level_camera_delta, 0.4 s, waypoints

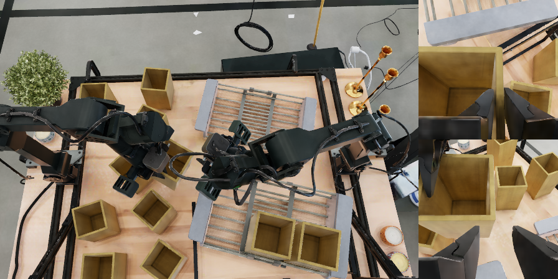R -15 709 238, -65 66 36, 48 -1 88, 25. L -117 737 201, 44 86 -25, -48 -1 -88, 6. Camera 1034, 0 93 36, 100 0 0

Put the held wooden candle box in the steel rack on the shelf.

R447514528499501500499 L500500500500500500494
